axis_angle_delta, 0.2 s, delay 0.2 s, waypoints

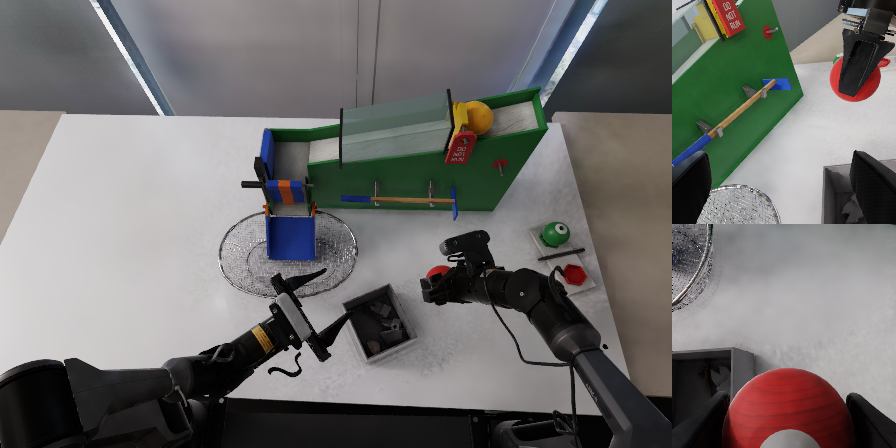R 269 -167 144, 38 39 -84, 41 -88 -22, 65. L 212 36 193, 65 -75 -15, -74 -58 -34, 82. Camera 3 0 875, 46 5 -89, 6 -100 -2

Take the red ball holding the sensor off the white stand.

right position: -0.2 7.2 3.2; rotation: 0.31 -0.46 0.84 13.6; gripper: 5.3
left position: 0.3 -0.3 0.4; rotation: -0.87 -0.48 -0.10 0.9; gripper: 8.3
